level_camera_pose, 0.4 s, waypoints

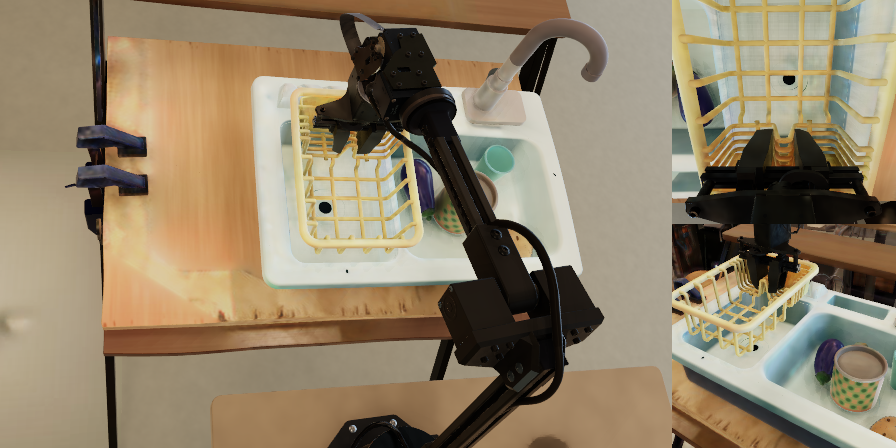R 178 625 378, 0 100 -1, -100 0 -9, 18. Camera 757, 23 89 39, 97 -25 0
R544656344500600499400500491018

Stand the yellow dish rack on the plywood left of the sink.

R539652343500600499401500490000
